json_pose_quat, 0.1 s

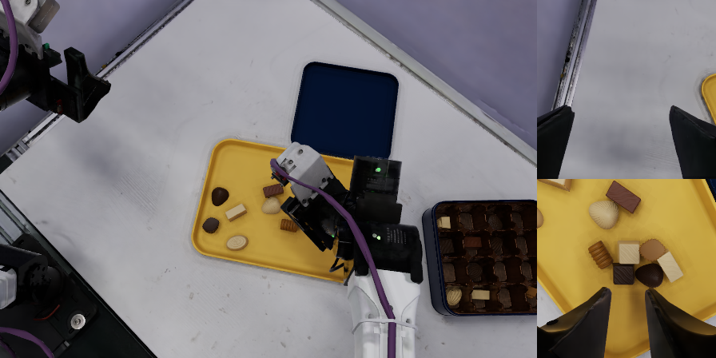R 392 43 80, 3 60 -80, 100 -1 3, 30. L 293 421 223, 84 17 -51, 20 -98 0, 86. Camera 247 -6 762, 19 20 -96, 68 -73 -2
{"right": {"position": [0.392, 0.043, 0.080], "rotation": [0.212, -0.673, -0.669, -0.232], "gripper": 0.030}, "left": {"position": [0.293, 0.421, 0.223], "rotation": [0.049, -0.865, -0.089, -0.490], "gripper": 0.086}}

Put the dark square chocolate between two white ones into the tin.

{"right": {"position": [0.387, 0.044, 0.059], "rotation": [0.216, -0.677, -0.671, -0.211]}, "left": {"rotation": [0.049, -0.865, -0.088, -0.491]}}
